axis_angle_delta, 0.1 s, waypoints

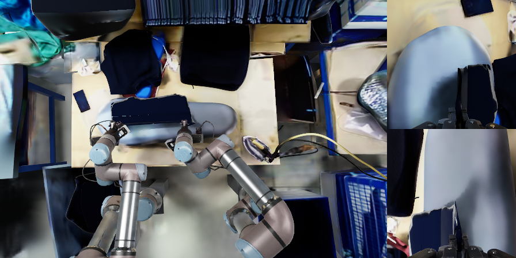R 411 62 215, 43 -1 -90, -90 4 -43, 9. L 424 409 219, 43 -2 -90, 90 -4 43, 9. Camera 297 28 1543, 7 -1 -100, -6 -100 0

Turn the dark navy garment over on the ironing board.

right position: -2.7 0.1 -1.5; rotation: -0.39 -0.28 0.88 0.1; gripper: 0.0
left position: -2.7 0.1 -1.7; gripper: 0.0
